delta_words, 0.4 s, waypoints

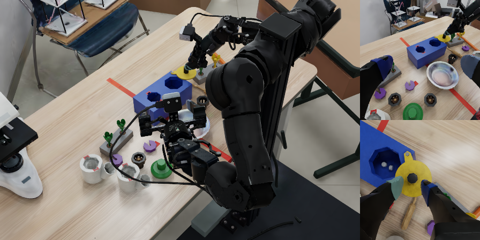R 30 1015 1156, -56 82 14, 25 0 97, 27. L -31 887 844, -19 20 96, 98 -2 20, 100. Camera 1126, 0 74 67, 100 0 0

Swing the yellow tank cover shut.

R left 4 down 11 away 2 tipaway 0 close 9
